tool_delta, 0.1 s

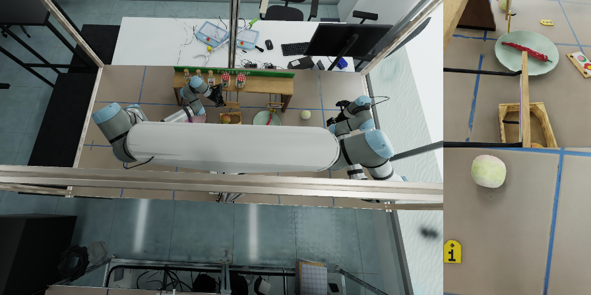R 788 1314 558, -4 100 -5, 100 4 6, 88. L 10 1330 739, 64 76 -12, -7 -10 -99, 7. Camera 1540, -1 96 29, 100 1 0

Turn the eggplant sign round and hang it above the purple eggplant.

L501507499500500500493
